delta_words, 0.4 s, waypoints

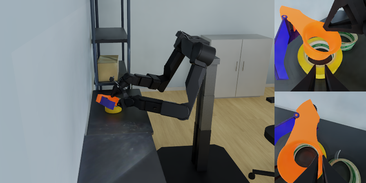R -178 702 1834, -68 71 -20, -35 -7 93, 7. L -124 734 1757, -66 42 62, 68 0 73, 16. Camera 796, 0 34 94, 100 0 0

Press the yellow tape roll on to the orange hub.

R down 1 tipaway 0 close 7 L left 2 down 12 away 1 tipaway 0 open 1
